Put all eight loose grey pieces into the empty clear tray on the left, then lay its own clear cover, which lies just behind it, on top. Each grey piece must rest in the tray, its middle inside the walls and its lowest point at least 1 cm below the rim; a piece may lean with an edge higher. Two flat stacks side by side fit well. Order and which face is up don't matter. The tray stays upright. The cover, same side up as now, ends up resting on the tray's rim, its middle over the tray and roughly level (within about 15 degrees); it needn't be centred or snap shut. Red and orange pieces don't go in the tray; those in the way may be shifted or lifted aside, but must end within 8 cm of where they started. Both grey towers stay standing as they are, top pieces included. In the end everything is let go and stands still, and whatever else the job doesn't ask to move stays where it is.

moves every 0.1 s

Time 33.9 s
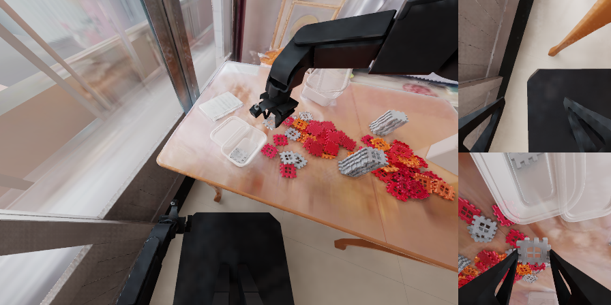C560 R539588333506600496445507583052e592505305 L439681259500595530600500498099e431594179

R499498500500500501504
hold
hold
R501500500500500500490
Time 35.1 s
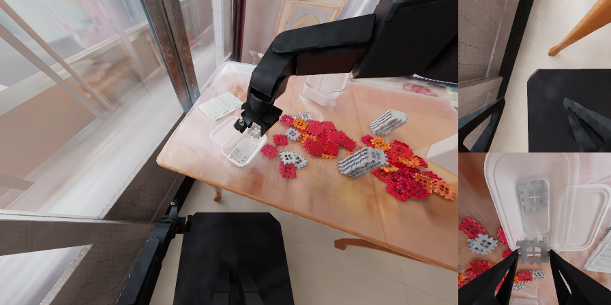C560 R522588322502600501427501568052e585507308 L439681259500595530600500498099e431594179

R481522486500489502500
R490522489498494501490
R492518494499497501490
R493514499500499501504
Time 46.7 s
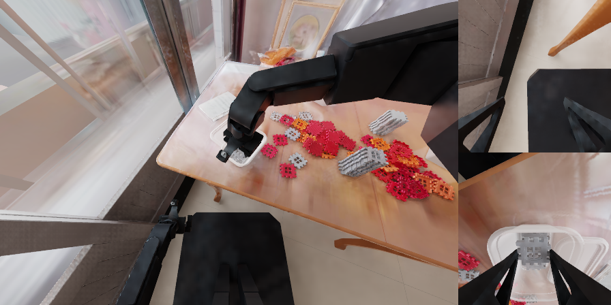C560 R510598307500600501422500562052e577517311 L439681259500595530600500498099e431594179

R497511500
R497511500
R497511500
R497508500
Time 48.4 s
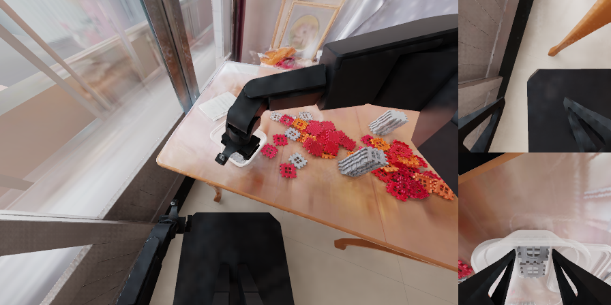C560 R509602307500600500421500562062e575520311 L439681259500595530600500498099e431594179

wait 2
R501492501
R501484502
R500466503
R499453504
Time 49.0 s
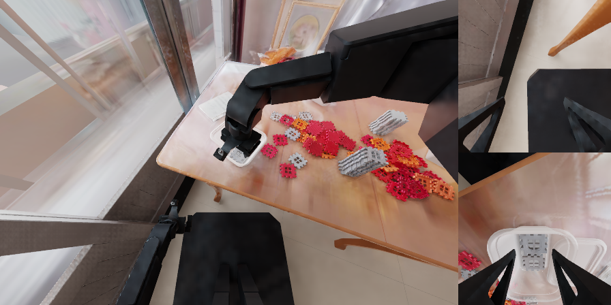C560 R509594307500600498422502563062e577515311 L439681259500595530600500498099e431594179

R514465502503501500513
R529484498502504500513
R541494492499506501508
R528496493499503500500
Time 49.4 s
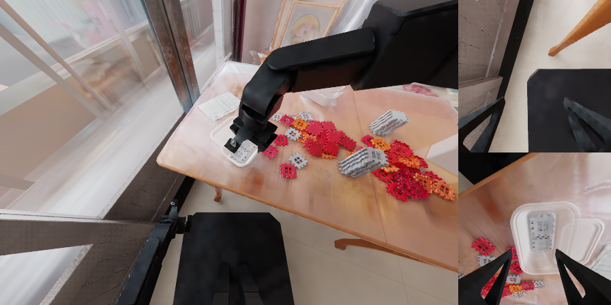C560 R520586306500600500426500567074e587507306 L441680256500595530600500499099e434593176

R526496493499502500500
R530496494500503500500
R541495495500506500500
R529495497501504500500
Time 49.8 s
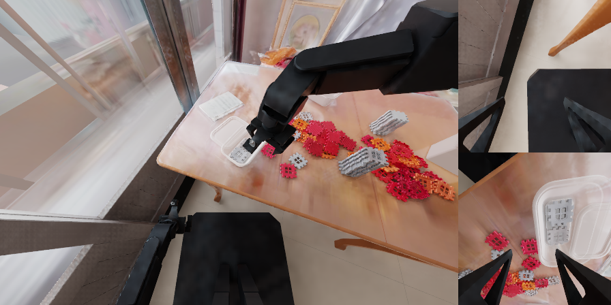C560 R530586304500600499429501571074e597506302 L441680256500595530600500499099e434593176

R526497496501503500500e527502485
R531498495501503500500e532503482
R539499495500506501500
R525499495500504501500
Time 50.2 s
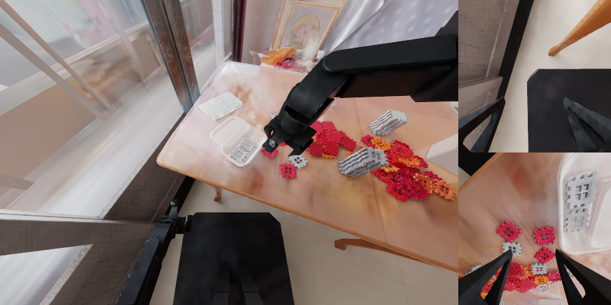C560 R544586303501600499435501576074e610507294 L441680256500595530600500499099e434593176

R523500495501503501500
R529501494501503501500
R539501493500506501500
R524499496500504501500
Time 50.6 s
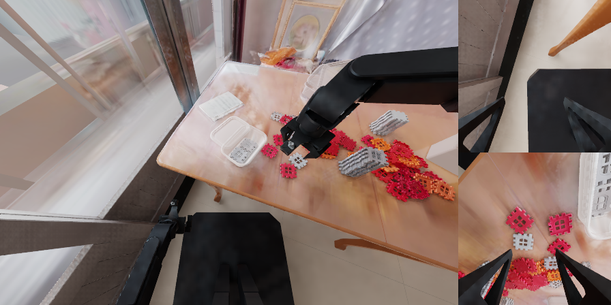C560 R555587302501600499439501580074e620508286 L441680256500595530600500499099e434593176

R518507496500504501500
R518514497501505501500
R523516495500506500500
R518510497500505500500
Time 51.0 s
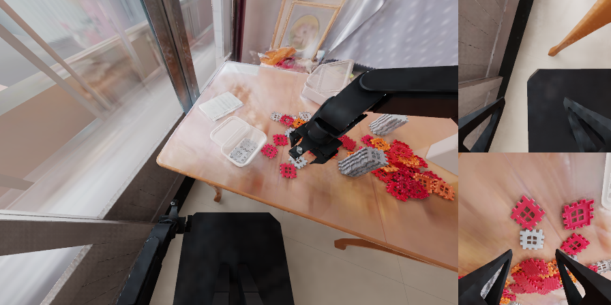C560 R561594302502600499444501583074e623513283 L439681259500595530600500498099e431594179

R507509499501503501500
R503510501501503501500
R502510500500503501500
R502508503
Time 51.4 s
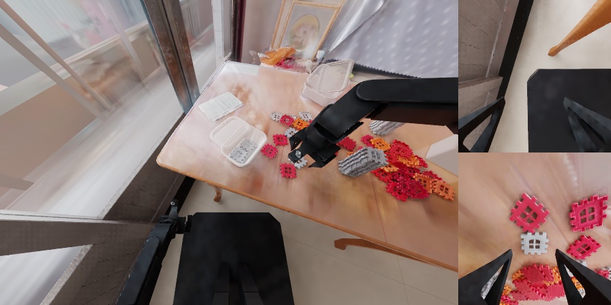C560 R562598301501600499447501585074e625516282 L439681259500595530600500498099e431594179

R502507502
R501506502501502500500
R501505502
R501505502500502500500
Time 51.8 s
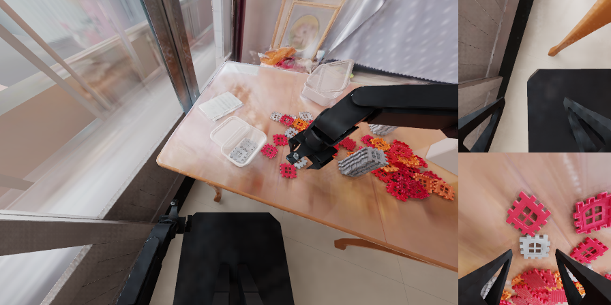C560 R563601301501600499449501586074e625518282 L439681259500595530600500498099e431594179

R500505502
R500502502e502506497
Re503505497
R499498502
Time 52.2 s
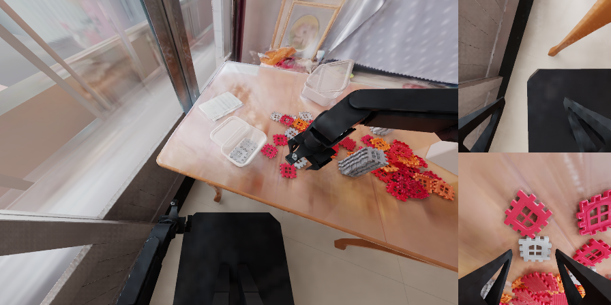C560 R563603301501600499449502586074e625520281 L439681259500595530600500498099e431594179

R499497502
R499498502
R499498502
hold
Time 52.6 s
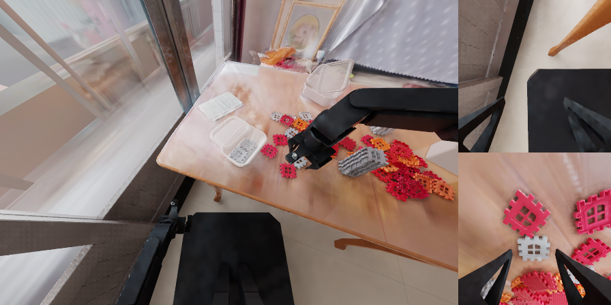C560 R562602302501600499450501586074e625520281 L439681259500595530600500498099e431594179

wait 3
R500502500
R500504500
R501505500
R501505500
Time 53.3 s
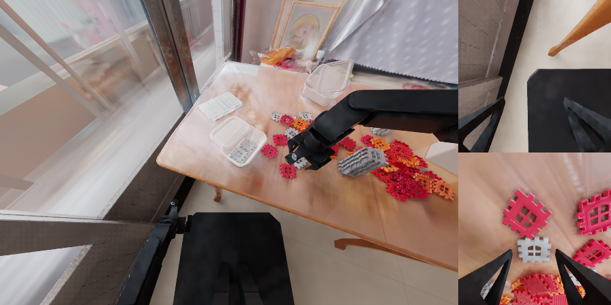C560 R563604301501600499450501586074e625521281 L439681259500595530600500498099e431594179

R501504501
R500504501
R501502501501500500472
R500501501501500500472
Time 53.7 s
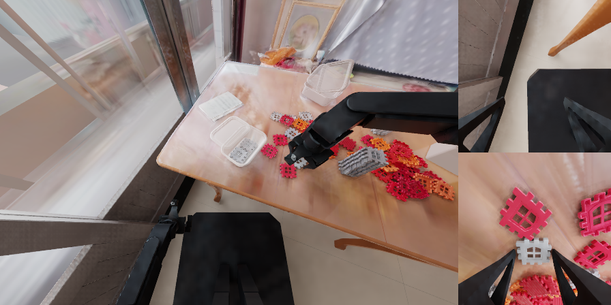C560 R563605302501600500450501587062e625521281 L439681259500595530600500498099e431594179

R500500500500500500483
R500500499500500500494
R500500499500500500494
R500500499500500500494
R500482499500497500504
R500464499500495500500
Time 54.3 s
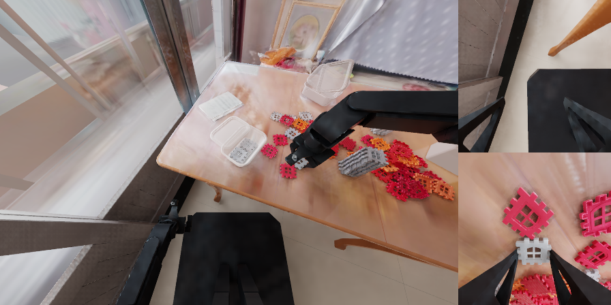C560 R563604301501600498449502586052e625521281 L439681259500595530600500498099e431594179

R498451503502490501500
R501453503502486501500
R500472500501492501500
R499487501
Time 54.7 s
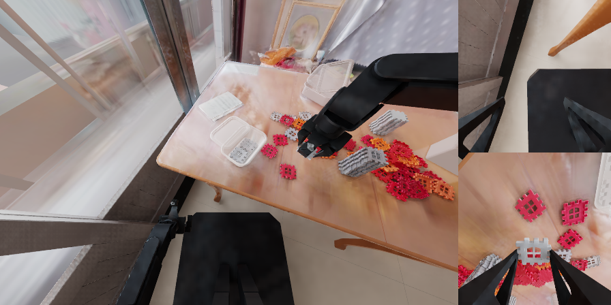C560 R562588303501600500437500578052e625511280 L439681259500595530600500498099e431594179

R500497497
R501498497
R501498498
R501498498
R501498498
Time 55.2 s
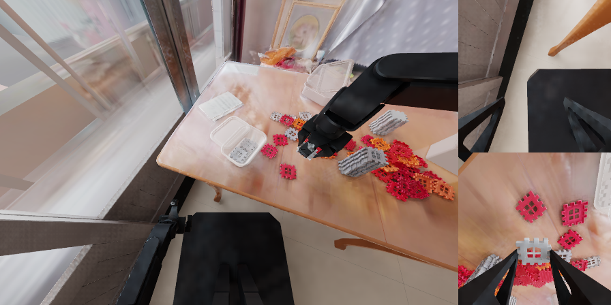C560 R562588302500600500437500578052e625511280 L439681259500595530600500498099e431594179

R501498498
hold
hold
hold
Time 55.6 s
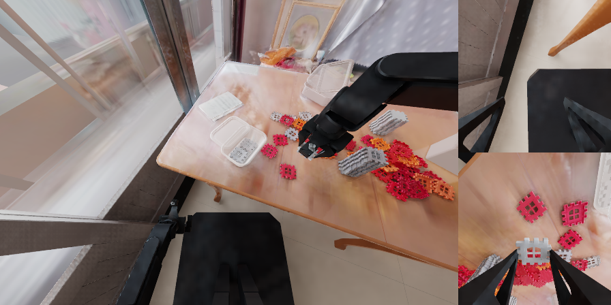C560 R562587302500600500437500578052e625511281 L439681259500595530600500498099e431594179

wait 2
R486500506500498500500
R472500511500496500500
R462500515500494500500
R461501516500495499500
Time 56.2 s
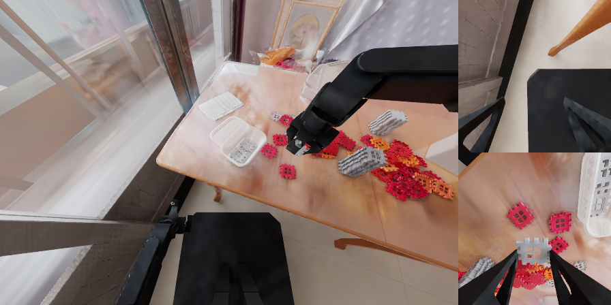C560 R554587304499600500434499575052e620510287 L439681259500595530600500498099e431594179

R465502516500496499500
R465502516500495499500
R464501516500496499500
R462501517500496499500
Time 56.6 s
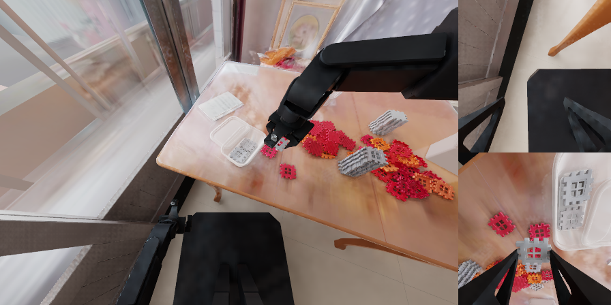C560 R539587310500600500429500571052e605510298 L439681259500595530600500498099e431594179

R464502517500496499500
R464502516500496499500
R463502516500496500500
R462502516500496500500e463506517
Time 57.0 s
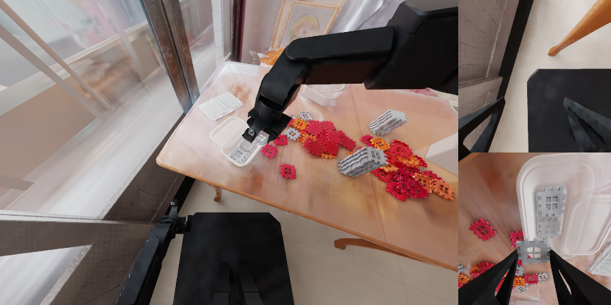C560 R526587316501600500425501566052e592511305 L439681259500595530600500498099e431594179

R471513514501496500500
R478521509500497501490
R487525503499497500490
R491520502500499500504
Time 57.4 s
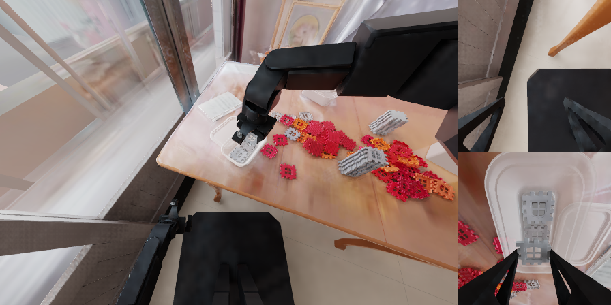C560 R520594318501600500422501562052e586517308 L439681259500595530600500498099e431594179

R492515502
R495515501
R494510501500499501490
R494508501
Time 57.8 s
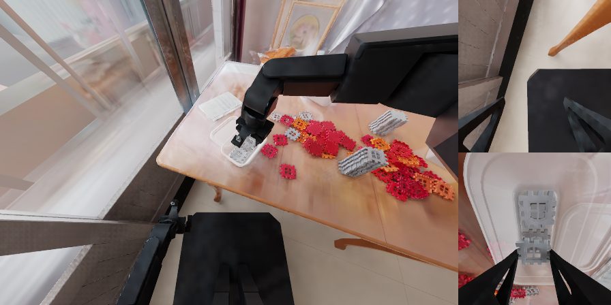C560 R520597319501600500422500562052e585521308 L439681259500595530600500498099e431594179

R494508501500500500504
R495511500
R495512499
R496512500500499500490
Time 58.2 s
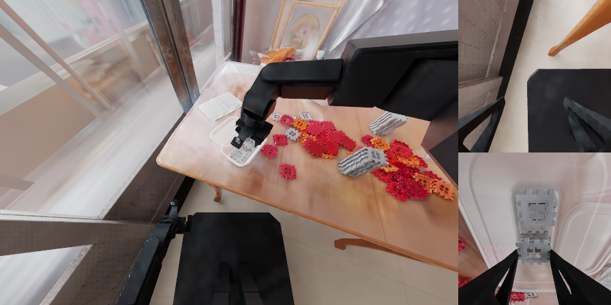C560 R520600319501600500422501562052e585523308 L439681259500595530600500498099e431594179

R495509500
R494505501500500501504
R494503501
R494503501e494499502
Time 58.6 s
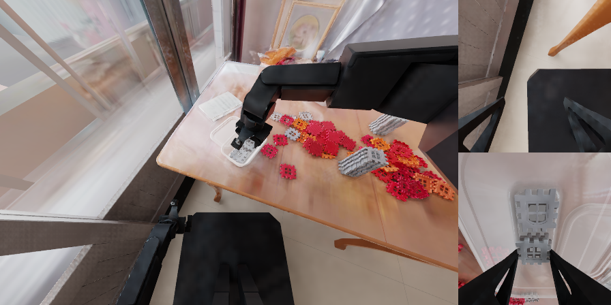C560 R519601319500600499422500563052e585524308 L439681259500595530600500498099e431594179

R495503500500500500490e494499502
R497503501
R498502500500499499504
hold
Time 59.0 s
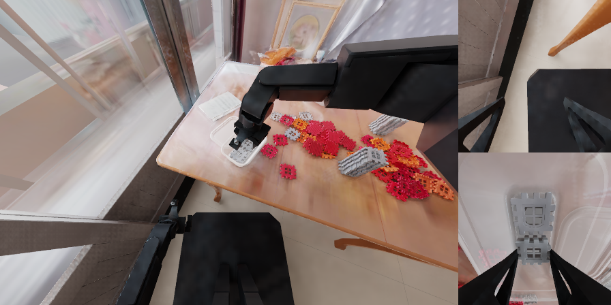C560 R518602319500600500422500562052e584524309 L439681259500595530600500498099e431594179

hold
R500501501500500500490
hold
R500499500500500500504
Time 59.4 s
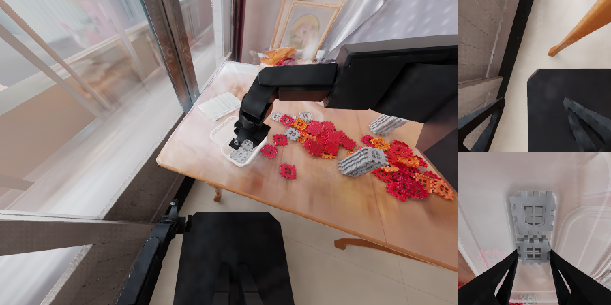C560 R518602319500600500422500562052e584524309 L439681259500595530600500498099e431594179

hold
hold
R499500499500500500514
R499500499500500500509
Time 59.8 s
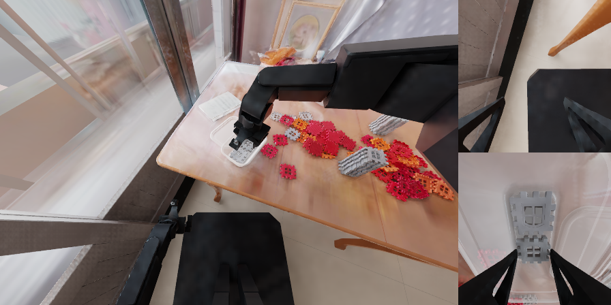C560 R518602319500600500422500562058e584524309 L439681259500595530600500498099e431594179

R500500499500500500506
hold
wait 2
R500491500
R500483501
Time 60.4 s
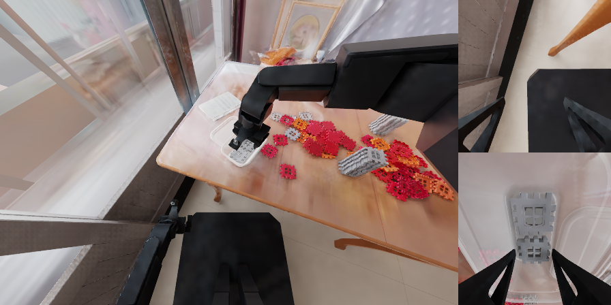C560 R518601319501600499422501562062e583522309 L439681259500595530600500498099e431594179

R499464503
R499452504
R515465508502500500514
R531485509502502500514
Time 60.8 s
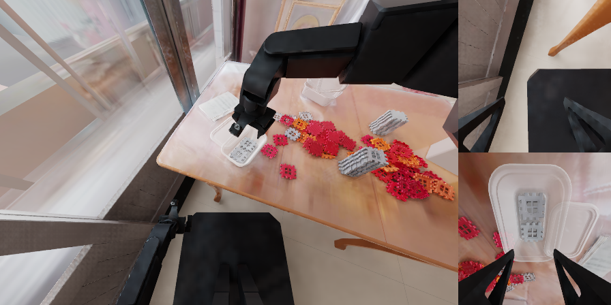C560 R520587321501600501421500562070e585511308 L439681259500595530600500498099e431594179

R541498507500505500508
R530498506500505501500
R525497507500504502500
R529497507500503501500
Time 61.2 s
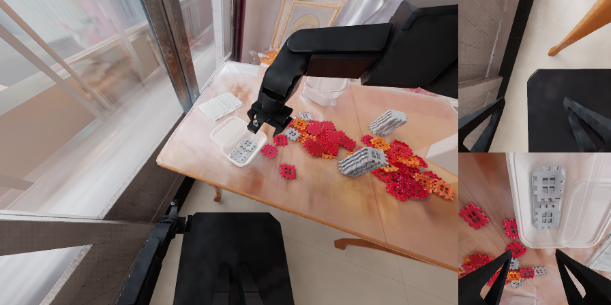C560 R532587322501600500424501565074e595511304 L439681259500595530600500498099e431594179

R539497509500505501500e531498484
R528497508501504501500
R528497508501504500500
R532497510501504500500
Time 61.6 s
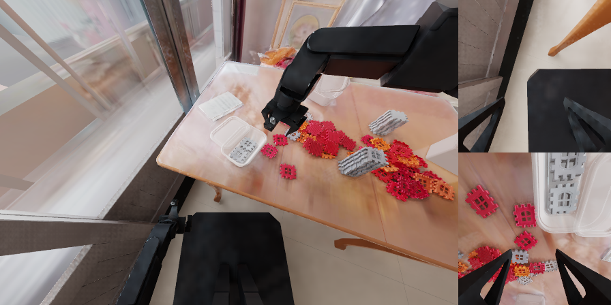C560 R544587324502600499426502567074e603512300 L439681259500595530600500498099e431594179

R539497512501507501500
R529500509501506501500
R525508508501506501500e516502489
R524513508501505501500e514504490
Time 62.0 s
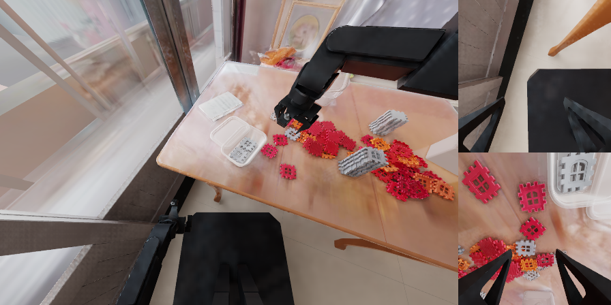C560 R553588327500600500429500571074e610513295 L439681259500595530600500498099e431594179

R529514505500506500500
R524513504499506500500
R512513503500504501500
R505511505501503501500e500496500
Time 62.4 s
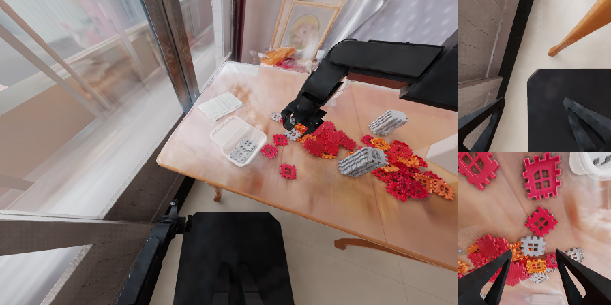C560 R560595328499600500433500574074e613517293 L439681259500595530600500498099e431594179

R503511502500503501500e498492501
R509508501501501497500
R504506503
R503507501
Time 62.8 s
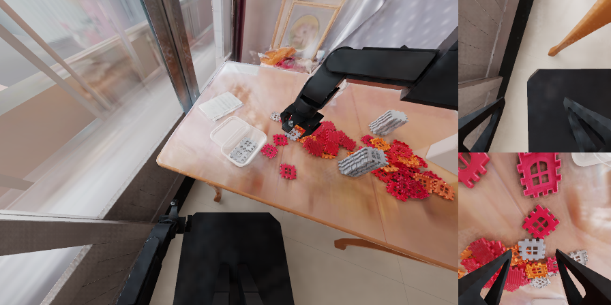C560 R561598329500600501434500575074e613516293 L439681259500595530600500498099e431594179

R502508499499502500500e497494502
R503509500e496493503
R505504501
R500500504
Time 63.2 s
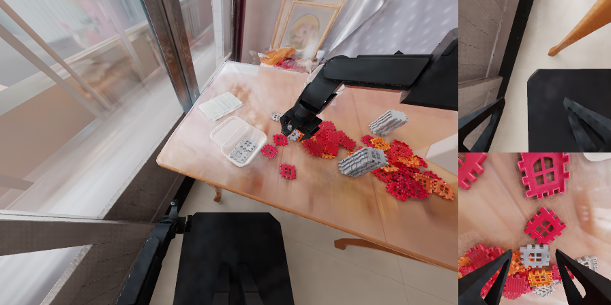C560 R561601328500600499435501576074e612515294 L439681259500595530600500498099e431594179

R500499503
R501498503
R501498503
R501498504
R501498504
R501498504
R500498502
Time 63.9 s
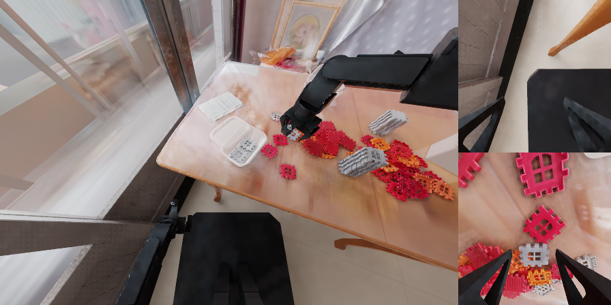C560 R562601328500600499435500576074e612515294 L439681259500595530600500498099e431594179

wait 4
R500502500
R500504500
R500505500
R500505499
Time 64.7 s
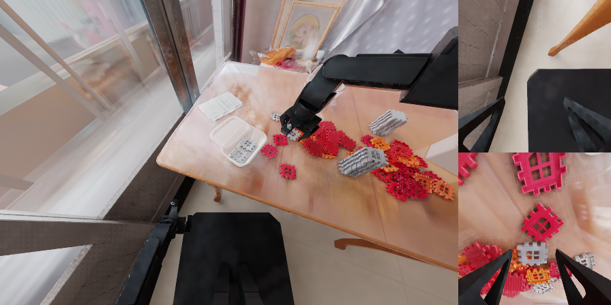C560 R562601329500600500435500576074e611515294 L439681259500595530600500498099e431594179

R500506498e497496502
R500506497e496495502
R503503498500499498471
R500499501501500500471
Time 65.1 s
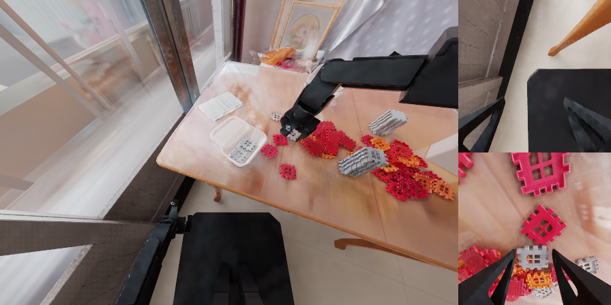C560 R562603329500600500436500577057e611514295 L439681259500595530600500498099e431594179

R500500499500499500483
R500501498500499500494
R500501499500500500494
R500500498500500500494
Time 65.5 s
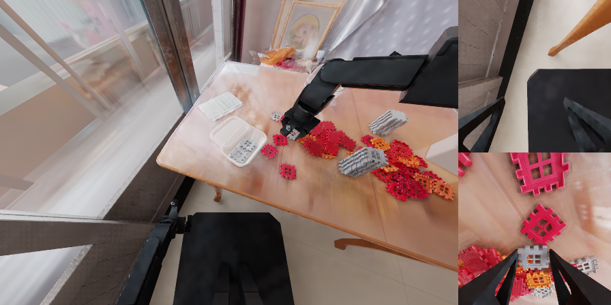C560 R562603329500600500436500577052e611513295 L439681259500595530600500498099e431594179

R500485498500498500504
R500469497499497500500
R499457501500495501500
R500458503502493501500
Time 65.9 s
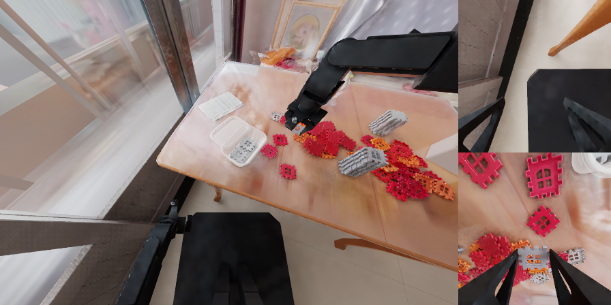C560 R561592328501600498431502572052e611508294 L439681259500595530600500498099e431594179

R499476502502496501500
R500489501e501488497
R502498499e501492498
R505498500
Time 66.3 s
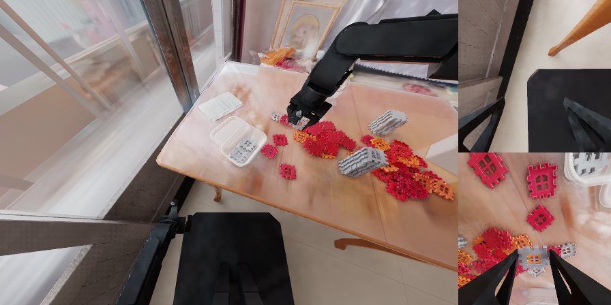C560 R561588329500600499429500571052e611503293 L439681259500595530600500498099e431594179

R502499500
R502499499
hold
hold
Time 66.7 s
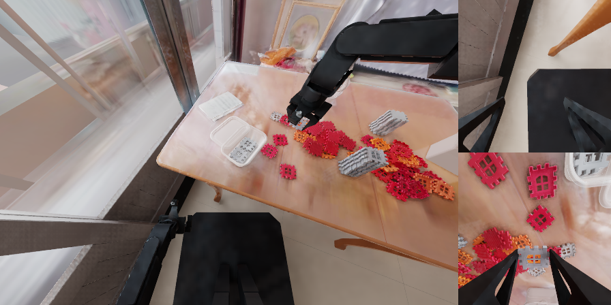C560 R561588329500600500429500570052e611503293 L439681259500595530600500498099e431594179

R502499500
hold
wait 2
R486500496500499500500
R472500491
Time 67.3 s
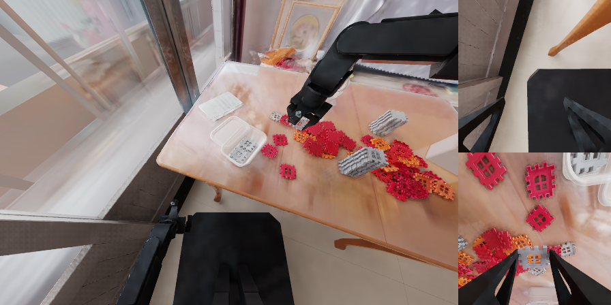C560 R561587329500600501431500572052e611503293 L439681259500595530600500498099e431594179

R462500488500496500500
R458500488500494499500
R459500487499494499500
R461500488499495499500
